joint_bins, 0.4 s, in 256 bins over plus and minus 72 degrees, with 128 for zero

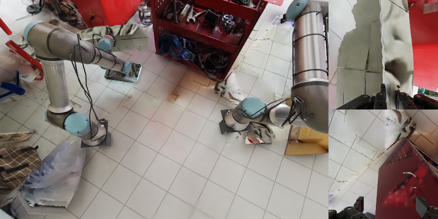R joints -108 -66 -107 -69 99 -17, 376 -688 622, 49 1 -87, -2 100 0, 88. L joints 59 -56 115 -205 -63 73, 724 330 338, 87 1 -49, 49 1 87, 15. Camera -309 30 1194, 40 -3 -92, -10 -99 -1

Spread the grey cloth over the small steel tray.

128 128 128 128 128 128 255 128 128 128 128 128 127 1
